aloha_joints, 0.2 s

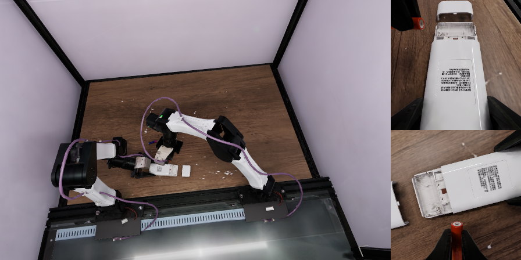R joints 55 131 109 -73 -20 -103, 198 77 51, -33 14 -93, 39 92 0, 9. L joints -3 96 30 -34 57 104, 166 160 15, -14 -82 -56, -99 17 -1, 53. Camera -145 -25 921, 48 -3 -88, -11 -99 -2
[-0.047, 1.683, 0.523, -0.598, 0.987, 1.810, 0.55, 0.958, 2.295, 1.910, -1.267, -0.357, -1.803, 0.10]

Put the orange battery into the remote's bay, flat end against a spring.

[-0.048, 1.688, 0.526, -0.608, 0.960, 1.816, 0.12, 0.998, 2.226, 1.860, -1.308, -0.462, -1.974, 0.03]
